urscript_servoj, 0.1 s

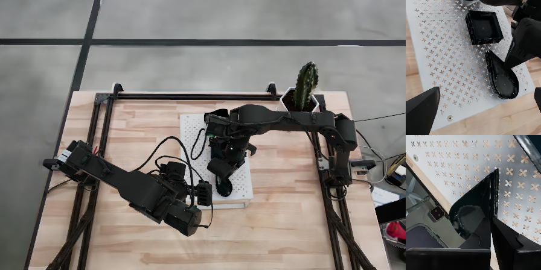R joints -6 112 103 -73 -30 38, -43 -51 194, -49 19 -85, 62 -62 -49, 1. L joints -26 114 120 -86 -40 -105, -89 53 276, 50 -44 -75, -24 -90 37, 80. Camera -305 24 1040, 43 0 -90, 1 -100 0
servoj([-0.1093, 1.9493, 1.8052, -1.2771, -0.5315, 0.6656]) # right
rq_move(251) # right
servoj([-0.4614, 1.9843, 2.0941, -1.5033, -0.7001, -1.8377]) # left
rq_move(1) # left

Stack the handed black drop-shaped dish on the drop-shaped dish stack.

servoj([-0.1098, 1.9430, 1.7962, -1.2683, -0.5319, 0.6638]) # right
rq_move(214) # right
